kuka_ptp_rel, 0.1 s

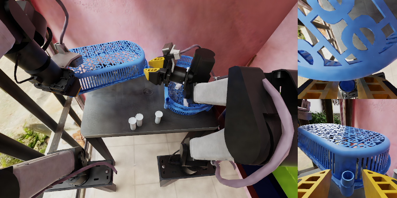R joints -8 77 24 46 -71 -6, 301 -63 171, 44 90 -3, 90 -44 0, 42. L joints 7 66 70 -83 6 25, 201 194 165, 20 -7 -98, -30 -95 0, 22. Camera -88 -10 494, 60 -9 -80, -9 -99 5

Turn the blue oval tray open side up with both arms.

R: PTP_REL {A1 0.10, A2 0.02, A3 -0.02, A4 -0.03, A5 0.18, A6 0.04}
R: GRIP(41.9)
L: PTP_REL {A1 -0.06, A2 -0.03, A3 0.02, A4 0.04, A5 -0.08, A6 -0.01}
L: GRIP(0.0)
